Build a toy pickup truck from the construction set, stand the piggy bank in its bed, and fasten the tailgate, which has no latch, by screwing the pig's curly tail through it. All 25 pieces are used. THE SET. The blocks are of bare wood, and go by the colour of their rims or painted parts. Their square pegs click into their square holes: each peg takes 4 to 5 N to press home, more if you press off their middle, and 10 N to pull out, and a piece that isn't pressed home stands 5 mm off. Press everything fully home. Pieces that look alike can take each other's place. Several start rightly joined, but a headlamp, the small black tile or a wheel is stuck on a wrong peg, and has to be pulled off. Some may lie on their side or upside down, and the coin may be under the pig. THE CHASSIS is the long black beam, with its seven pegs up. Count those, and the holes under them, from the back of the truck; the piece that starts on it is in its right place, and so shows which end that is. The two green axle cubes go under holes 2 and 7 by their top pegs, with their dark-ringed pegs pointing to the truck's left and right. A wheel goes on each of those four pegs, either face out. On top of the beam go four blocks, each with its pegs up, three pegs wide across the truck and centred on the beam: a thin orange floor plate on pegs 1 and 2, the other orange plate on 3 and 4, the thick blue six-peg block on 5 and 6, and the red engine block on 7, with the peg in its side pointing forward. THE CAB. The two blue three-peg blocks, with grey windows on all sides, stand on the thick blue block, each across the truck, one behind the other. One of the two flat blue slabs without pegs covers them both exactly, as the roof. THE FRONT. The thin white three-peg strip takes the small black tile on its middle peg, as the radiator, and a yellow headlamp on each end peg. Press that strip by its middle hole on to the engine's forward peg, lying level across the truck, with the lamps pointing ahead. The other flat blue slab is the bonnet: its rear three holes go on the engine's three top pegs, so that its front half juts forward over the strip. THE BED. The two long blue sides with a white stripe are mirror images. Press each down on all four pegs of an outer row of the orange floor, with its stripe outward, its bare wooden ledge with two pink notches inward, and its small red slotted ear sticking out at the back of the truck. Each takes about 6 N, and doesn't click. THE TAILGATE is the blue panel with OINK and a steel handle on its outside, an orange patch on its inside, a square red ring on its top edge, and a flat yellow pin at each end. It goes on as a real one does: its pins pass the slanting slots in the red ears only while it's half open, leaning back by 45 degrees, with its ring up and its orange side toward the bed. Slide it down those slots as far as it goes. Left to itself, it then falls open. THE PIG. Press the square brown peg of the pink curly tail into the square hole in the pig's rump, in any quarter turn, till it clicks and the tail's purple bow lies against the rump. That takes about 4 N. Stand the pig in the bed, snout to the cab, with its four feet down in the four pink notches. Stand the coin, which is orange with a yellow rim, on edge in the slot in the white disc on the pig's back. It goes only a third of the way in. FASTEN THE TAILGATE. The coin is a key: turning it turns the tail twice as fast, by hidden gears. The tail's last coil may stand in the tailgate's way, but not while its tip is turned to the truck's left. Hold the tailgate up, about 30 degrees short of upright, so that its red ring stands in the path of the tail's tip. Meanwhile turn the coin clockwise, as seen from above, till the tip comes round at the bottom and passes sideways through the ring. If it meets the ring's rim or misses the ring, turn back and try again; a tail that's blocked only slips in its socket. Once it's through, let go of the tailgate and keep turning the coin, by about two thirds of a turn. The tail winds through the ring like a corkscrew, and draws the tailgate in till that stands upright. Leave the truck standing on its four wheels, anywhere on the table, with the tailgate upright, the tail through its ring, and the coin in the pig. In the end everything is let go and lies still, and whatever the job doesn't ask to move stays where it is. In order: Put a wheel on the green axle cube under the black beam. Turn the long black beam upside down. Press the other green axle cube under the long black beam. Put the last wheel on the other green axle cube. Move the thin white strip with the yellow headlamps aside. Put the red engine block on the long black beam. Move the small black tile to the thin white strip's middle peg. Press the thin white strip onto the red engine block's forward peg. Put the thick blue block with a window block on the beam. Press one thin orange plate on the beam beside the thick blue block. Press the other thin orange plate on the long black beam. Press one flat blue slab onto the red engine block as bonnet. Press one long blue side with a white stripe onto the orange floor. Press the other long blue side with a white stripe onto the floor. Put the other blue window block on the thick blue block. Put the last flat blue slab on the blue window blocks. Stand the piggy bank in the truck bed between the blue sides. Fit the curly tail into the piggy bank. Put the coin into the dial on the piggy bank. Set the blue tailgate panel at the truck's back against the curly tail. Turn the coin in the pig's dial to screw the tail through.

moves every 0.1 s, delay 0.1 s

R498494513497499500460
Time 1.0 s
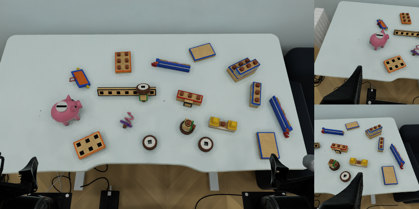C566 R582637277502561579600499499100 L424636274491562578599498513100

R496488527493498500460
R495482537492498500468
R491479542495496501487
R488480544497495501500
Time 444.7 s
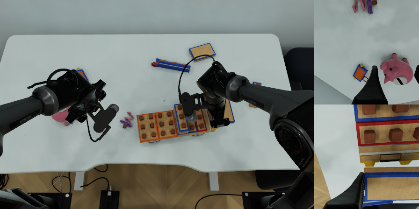C566 R552680325526596505485499599095 L451670323494598520444514418058

R481496493 L499499505502497498500
R482497493498499501490 L501499505502498498500
R484497493 L501499505502498498500
R486497494 L501499505502498498500
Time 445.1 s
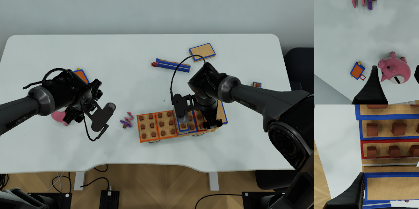C566 R547680323525597504484501599095 L450670323494598520445514417058

R488497495 L501499505502498498500
R488497495499500501490 L501499505502499498500
R489496495 L502499505502499498500
R489496495 L502499504
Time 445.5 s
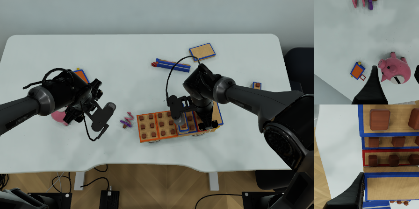C566 R544681323524597503483501599095 L450670323495598521446515417058

R491496496 L501499504
R494496496 L501499504
R497496497 L501499504
R498496497 L501500504
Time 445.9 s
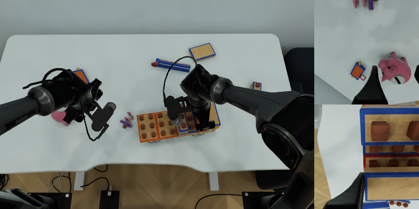C566 R543681322524597503483501598095 L450670323495598521446515417058

R498496497 L501500504
R498496497 L501499503
R498496497 L501500502
R498496497 L501500502
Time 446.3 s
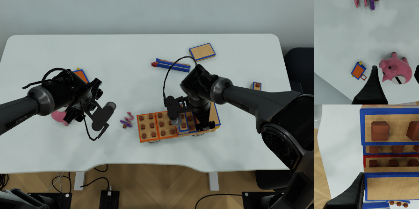C566 R543681322524597503483501598095 L450670324495598521446516417058

R498496498 L501500502
R498497499 L501500502
R498497501 L501500502
R499497501 L501500502
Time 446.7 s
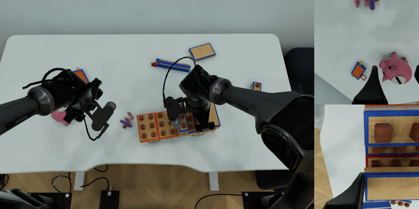C566 R542681321525597502483502599095 L450670324495598522446516417058

R499497501
R499498500
R499497501
R499497501
